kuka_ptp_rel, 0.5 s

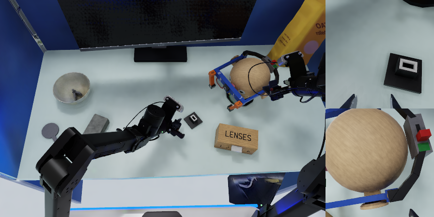R joints -22 102 92 -54 -29 -33, 424 -391 198, 54 29 -79, 33 -94 -12, 87. L joints -41 117 63 20 3 -3, 385 -64 48, 56 -60 -57, -69 -72 8, 36. Camera -4 -5 864, 46 -1 -89, -2 -100 0

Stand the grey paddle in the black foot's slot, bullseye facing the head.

R: PTP_REL {A1 8.36, A2 -38.09, A3 -40.35, A4 15.04, A5 10.36, A6 16.20}
R: GRIP(87.4)
L: PTP_REL {A1 14.92, A2 -8.79, A3 3.35, A4 -26.86, A5 0.97, A6 -3.49}
L: GRIP(26.3)
